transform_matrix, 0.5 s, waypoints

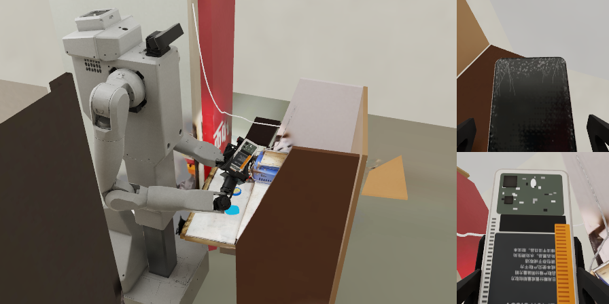R 400 105 245, 7 86 50, 82 24 -52, 73. L 404 147 269, 58 -41 70, -82 -25 52, 89. Camera 912 -1376 1370, -29 77 -56, 93 36 0
right matrix: 0.572 0.817 0.069 0.400 -0.447 0.240 0.862 0.105 0.687 -0.524 0.503 0.245; gripper: 0.073
left matrix: 0.035 -0.816 0.577 0.404 0.874 -0.254 -0.413 0.147 0.484 0.519 0.705 0.269; gripper: 0.089

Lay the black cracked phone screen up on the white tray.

right matrix: 0.572 0.817 0.069 0.400 -0.447 0.240 0.861 0.105 0.687 -0.524 0.503 0.245; gripper: 0.056
left matrix: 0.032 -0.816 0.577 0.413 0.873 -0.258 -0.414 0.138 0.486 0.517 0.704 0.279
